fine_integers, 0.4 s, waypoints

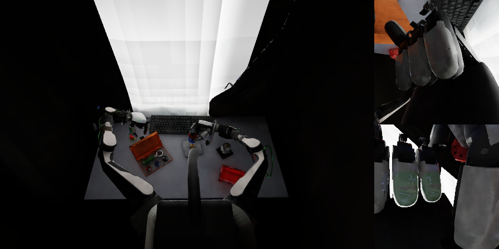R 417 -6 144, -66 72 20, -74 -67 -1, 23, tips 38 93 75, 40 48 83, 18 74 8, 34 71 -5, 48 69 -18. L 442 327 124, -66 -30 -70, 57 -79 -20, 40, tips 29 -102 90, 32 -39 97, 16 -73 20, 28 -76 2, 48 -71 -4. Camera -169 15 1170, 55 1 -83, 2 -100 0
41732,-593,14412,-15278,6623,18630,2252,3823,9347,7465,4017,4837,8273,1795,7385,823,3422,7140,-536,4784,6944,-1781,44227,32711,12410,26670,9895,-12028,4047,2872,-10238,8988,3226,-3905,9697,1585,-7278,2029,2797,-7602,222,4765,-7140,-386

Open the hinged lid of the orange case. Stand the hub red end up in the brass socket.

41566,-616,13206,-15305,6673,18636,704,3825,9358,7466,4017,4824,8278,1795,7385,823,3422,7140,-536,4784,6944,-1781,44235,32718,12432,26660,9898,-12021,4620,2878,-10208,8983,3229,-3953,9684,1585,-7278,2029,2797,-7602,222,4765,-7140,-386
